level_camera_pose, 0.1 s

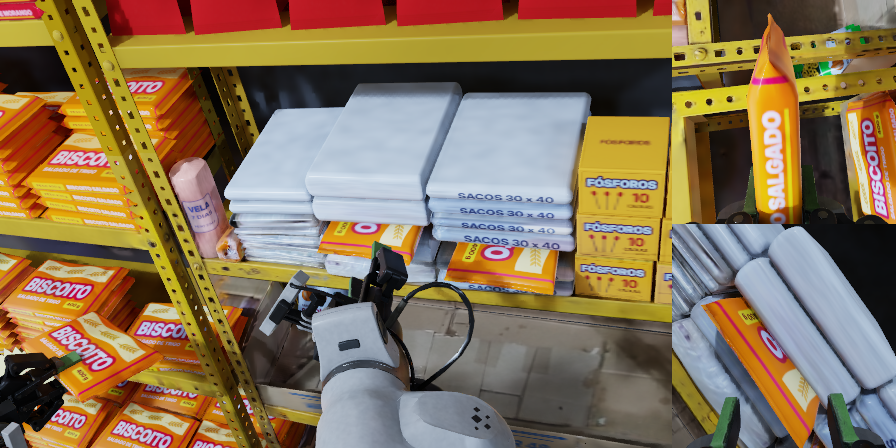R -88 624 687, 3 11 99, 61 -79 7, 57. L -580 808 769, 71 19 67, -13 98 -15, 25. Camera 1042, -13 62 78, 98 20 0
R478656422503511599561421507057 L355702442571519567487598485025

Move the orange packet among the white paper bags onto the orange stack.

R479656422503512599562422508057 L353704444567520572488598484000
